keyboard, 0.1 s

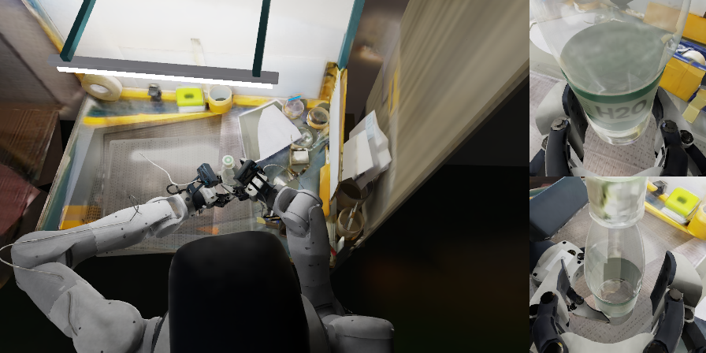R -101 962 440, -81 20 54, 56 0 83, 83. L -103 1046 446, 83 21 52, 54 0 -84, 65. Camera 1160, 0 91 41, 100 0 0

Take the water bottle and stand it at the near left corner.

R> d6 r5 s5 L> x16
